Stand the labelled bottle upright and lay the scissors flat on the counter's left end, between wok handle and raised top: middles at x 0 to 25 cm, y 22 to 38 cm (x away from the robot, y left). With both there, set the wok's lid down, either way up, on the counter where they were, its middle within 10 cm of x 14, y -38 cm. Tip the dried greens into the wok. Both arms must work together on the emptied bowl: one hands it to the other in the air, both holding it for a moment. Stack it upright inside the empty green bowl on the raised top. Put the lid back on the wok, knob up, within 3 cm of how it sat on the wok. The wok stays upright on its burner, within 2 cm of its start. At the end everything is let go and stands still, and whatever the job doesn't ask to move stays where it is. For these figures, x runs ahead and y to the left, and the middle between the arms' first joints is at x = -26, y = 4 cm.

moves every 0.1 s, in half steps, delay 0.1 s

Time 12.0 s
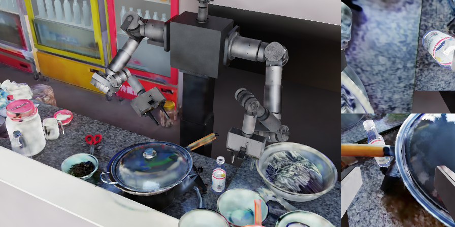C534 R482772631556551435419518445054e412778740 L577779568497600499411498546080e623760601

R264694597527544504500e446500726
R259688635529542512500e449468727
R356612595518524508500e471472636
R361596608518520513500e473454628
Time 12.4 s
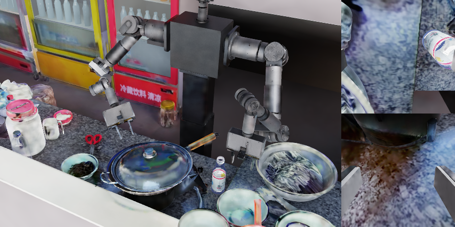C534 R442803648537563431407521470054e403777776 L577779568497600499411498546080e623760601

R319604649520524521500e466424657
R296606684525524525500e463398669
R325576673523518526500e467392638
R358548646519512524500e472400601
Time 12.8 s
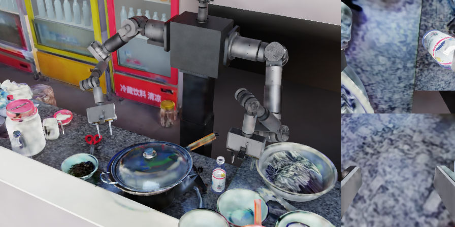C534 R408821676517575436401510486054e397763804 L577779568497600499411498546080e623760601

R398528611517508518500e479420568
R439514569510504510500e487450539
R477504528e494478514
R495502507
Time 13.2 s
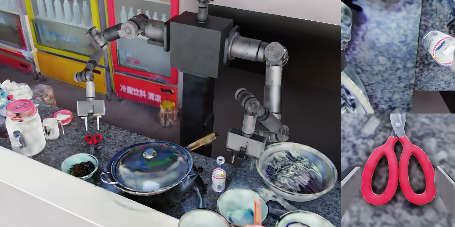C534 R389826695505581442400500491054e393749817 L577779568497600499411498546080e623760601

hold
hold
hold
R501510497500500500481
R502520495500500500481
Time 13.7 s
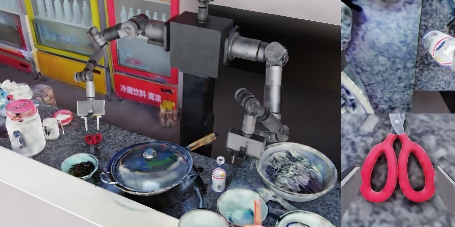C534 R389826695505581442400500492042e393749817 L577779568497600499411498546080e623760601

R503524494500498500493
R502526495
R502524492
R502524490
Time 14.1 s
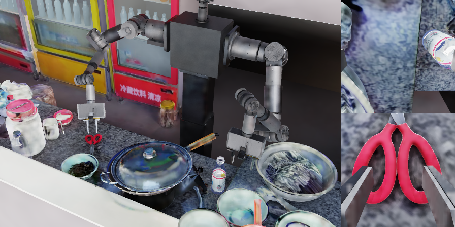C534 R389831695505582443400500491036e394752816 L577779568497600499411498546080e623760601

R502524490
R503524489
R503522489
R502520490
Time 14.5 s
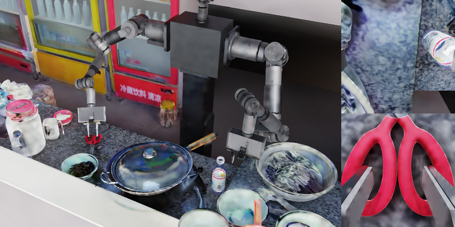C534 R390836693505582443400500491036e396756814 L577779568497600499411498546080e623760601

R502512495500500500470
R501502497500500500470
R500500500500500500489
R500500500500500500490
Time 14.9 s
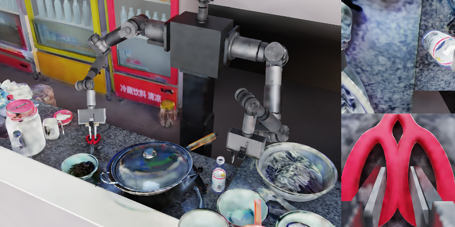C534 R390838692505582443400500491017e397757813 L577779568497600499411498546080e623760601

R500500500500500500490
R500500500500500500490
R511474494501498502490
R522448490501496502490
R551434477505488504490
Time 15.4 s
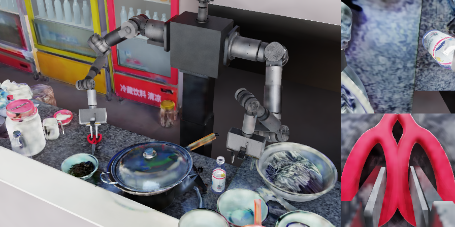C534 R393834691506582443401500489017e396758811 L577779568497600499411498546080e623760601

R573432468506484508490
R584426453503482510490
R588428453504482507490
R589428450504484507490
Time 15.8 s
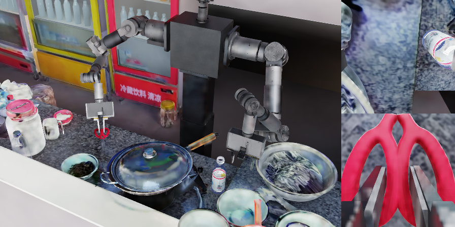C534 R409821685508586450403496478015e394761801 L577779568497600499411498546080e623760601

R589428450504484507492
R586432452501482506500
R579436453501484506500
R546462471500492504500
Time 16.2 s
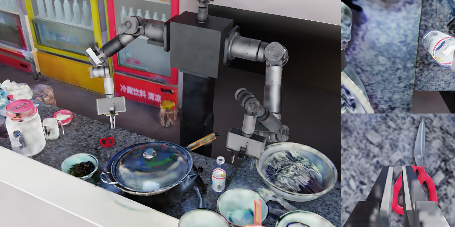C534 R424810679508589455406493468006e393769786 L577779568497600499411498546080e623760601

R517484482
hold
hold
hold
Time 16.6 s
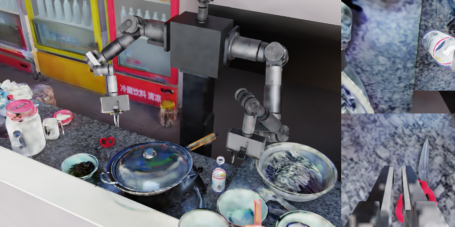C534 R428805675508588453407491466005e394771778 L577779568497600499411498546080e623760601

R492508506499502498540
R485516510498502496540
R482522517498504496530
R482522517498504496509
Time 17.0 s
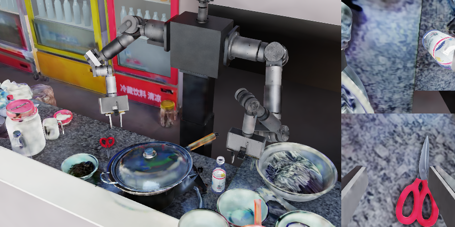C534 R426808676509587452406492467051e394770782 L577779568497600499411498546080e623760601

R487516514
R487516514501502497500
R486518512498504496500
R482522517
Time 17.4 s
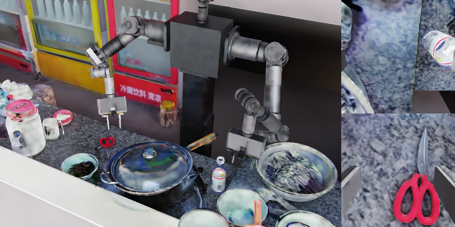C534 R423811678510586450405494469053e394768789 L577779568497600499411498546080e623760601

R483522518499502498500
R482522517498504496500e512494539
R482524517498504496500e514494538
R489518513
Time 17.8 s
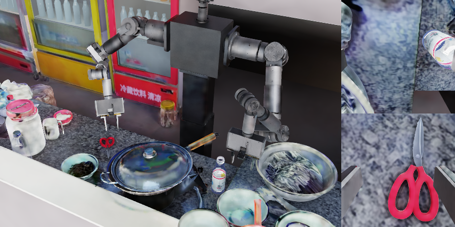C534 R420815680511585449404495471053e395766796 L577779568497600499411498546080e623760601

R488518516499504498500
R486518512
R486520516499502498500
R486516512498502496500
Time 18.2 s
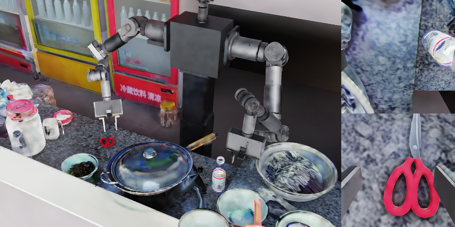C534 R417818683511584447404496473053e396764801 L577779568497600499411498546080e623760601

R487518514500504496500
R488516511
R490514510
R491510509499502498500
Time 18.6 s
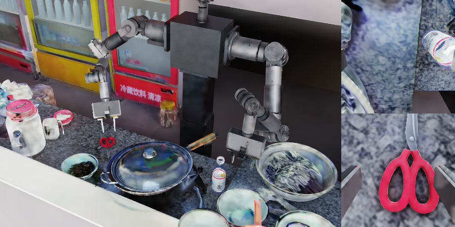C534 R415821685512583446403498475053e396762805 L577779568497600499411498546080e623760601

R493510508
R495510507
R494508506500502500500
R494506506
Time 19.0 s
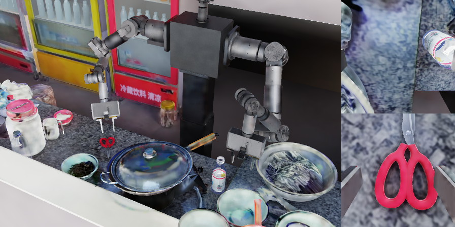C534 R413823686512583445403498476053e397761807 L577779568497600499411498546080e623760601

R494506506499500498500
R496506505
R496508505e509502509
R496506505500502500500e509502509
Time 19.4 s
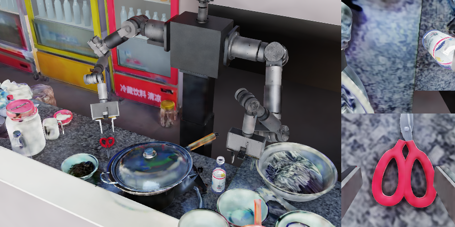C534 R412824687512583445403499476053e397760809 L577779568497600499411498546080e623760601

R497504504
R497504504
R496504502497500499500
R496504502
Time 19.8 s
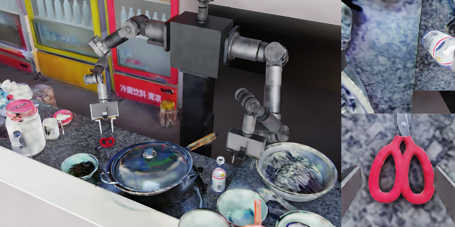C534 R411825687512582444403499477053e398760810 L577779568497600499411498546080e623760601

R498506505
R497504504
R496504502
R496504502499502498500
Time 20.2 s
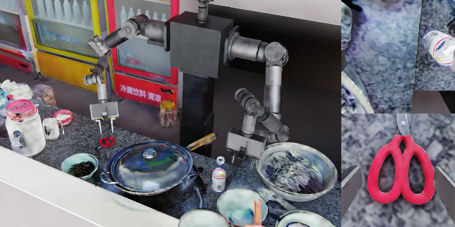C534 R411825688512582444403499477053e398760811 L577779568497600499411498546080e623760601

R497504504
R497504504
R496504502
hold
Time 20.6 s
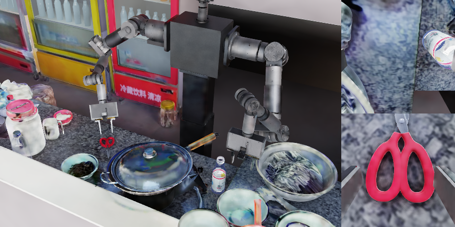C534 R410826688512581443402500478053e398760811 L577779568497600499411498546080e623760601

hold
hold
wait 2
R500502500500500500474
R500504500500500500474
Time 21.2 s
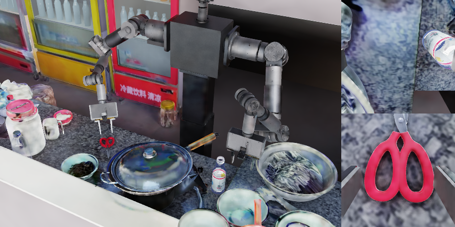C534 R410826688512581443402500478045e398760811 L577779568497600499411498546080e623760601

R500504500500502500491
R499504498
R501506497
R501506497
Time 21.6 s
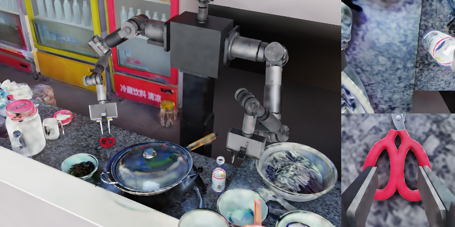C534 R409827688511582443402499479029e398760811 L577779568497600499411498546080e623760601

R501504497
R500504500
R500504500
R501506497
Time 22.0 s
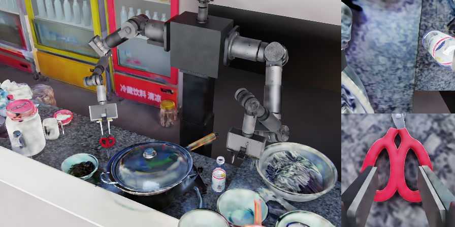C534 R410828688511582443402499479029e399760811 L577779568497600499411498546080e623760601

R501506497
R501504497500502500500
R500504500
R502504499
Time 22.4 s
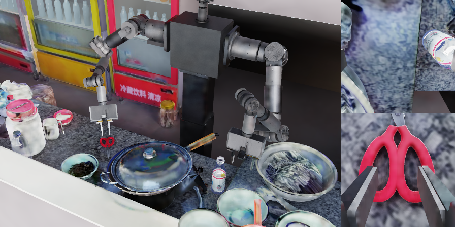C534 R410829688511582443402499480029e399761811 L577779568497600499411498546080e623760601

R501504497
R501504497
R501504497
R499506498
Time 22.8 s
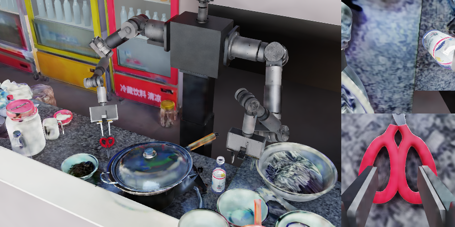C534 R410830688511582444402500480029e400761811 L577779568497600499411498546080e623760601

R501506497
R501504497
R502504499
R502504499
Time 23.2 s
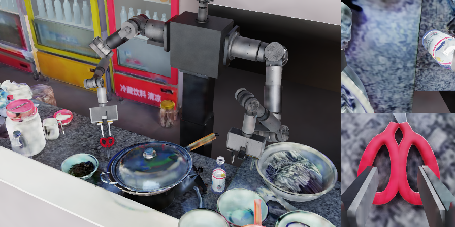C534 R410832688511582444402500480029e400762811 L577779568497600499411498546080e623760601

R499504498500502500500
R499506498
R501506497
R501504497
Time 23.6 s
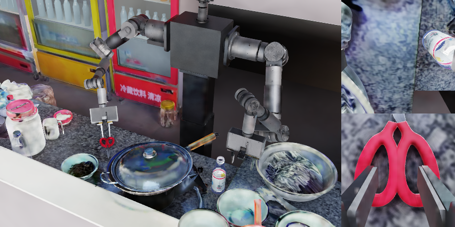C534 R410833687511582444402500481029e401763810 L577779568497600499411498546080e623760601

R501504497
R501504497
R501504497
R501504497
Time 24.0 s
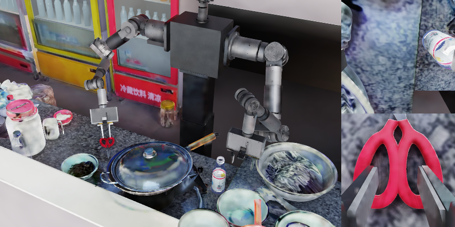C534 R410833687511582444402500481029e401763810 L577779568497600499411498546080e623760601

R501504497
R501506497
R501506497
R502504499
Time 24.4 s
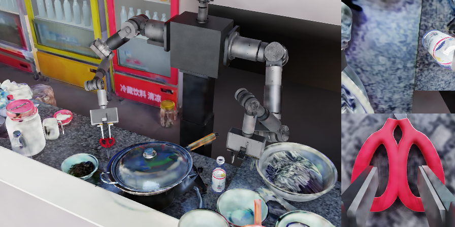C534 R410835687511582444402500481029e401764809 L577779568497600499411498546080e623760601

R502504499
R501504497
R501504497
R501504497
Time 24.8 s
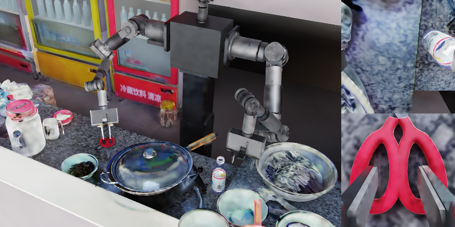C534 R410835686511582444402500481029e402764809 L577779568497600499411498546080e623760601

R501506497
R501506497
R501504497
R501504497
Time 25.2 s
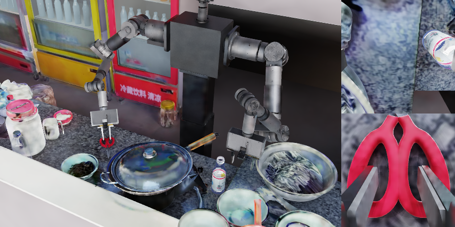C534 R410836686511582444402500481029e402765809 L577779568497600499411498546080e623760601

R499504498
R501504497
R501504497
R501504497
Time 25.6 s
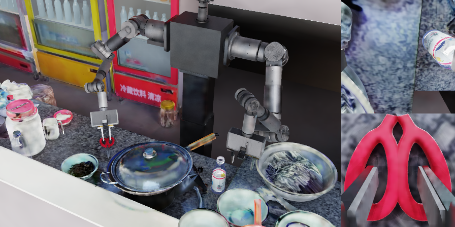C534 R410837686511582444402500481029e402765808 L577779568497600499411498546080e623760601

R501504497
R501506497
R501506497
hold
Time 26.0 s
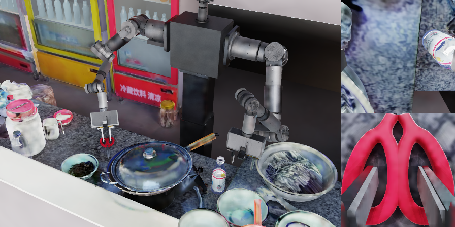C534 R410838685511582444402500481029e403766808 L577779568497600499411498546080e623760601

R500502500
R500504500
R500504500
R500504500
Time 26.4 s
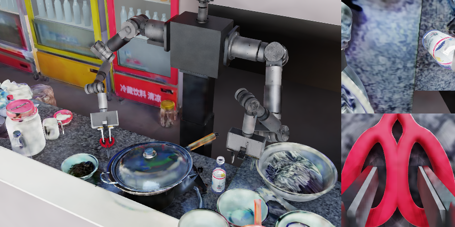C534 R410839685511582444402500481029e403766808 L577779568497600499411498546080e623760601

R500504500
R500500500
hold
R498500501
R499498503
hold
R500500500500500500478
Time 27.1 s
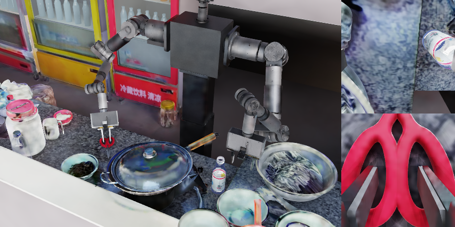C534 R410839685511582443402500481029e403766808 L577779568497600499411498546080e623760601

R500500500500500500478
R500500500500500500490
R500500500500500500490
R500500500500500500490
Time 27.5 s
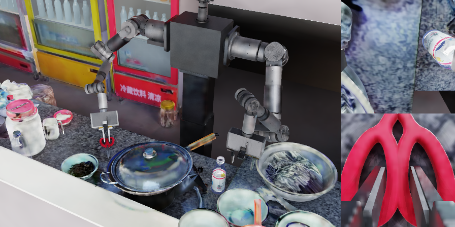C534 R410839685511582443402500481017e402766807 L577779568497600499411498546080e623760601

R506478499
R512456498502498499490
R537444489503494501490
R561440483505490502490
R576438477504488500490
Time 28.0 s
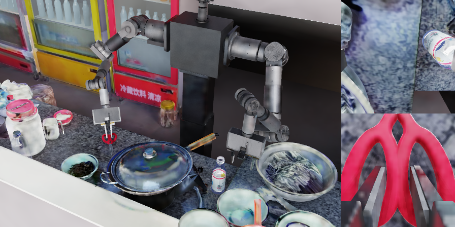C534 R418829685513584448403501477017e401767804 L577779568497600499411498546080e623760601

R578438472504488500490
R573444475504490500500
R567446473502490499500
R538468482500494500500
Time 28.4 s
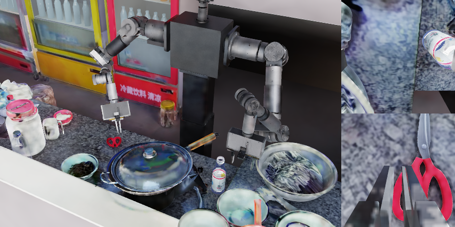C534 R431820682517586452404502471005e401772795 L577779568497600499411498546080e623760601

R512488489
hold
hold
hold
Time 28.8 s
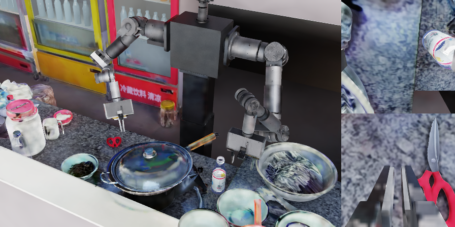C534 R435817679518586452405502469005e402774790 L577779568497600499411498546080e623760601

R491506505502502499540
R481512510503502501540
R478514514504502503530
R478514514504504503509
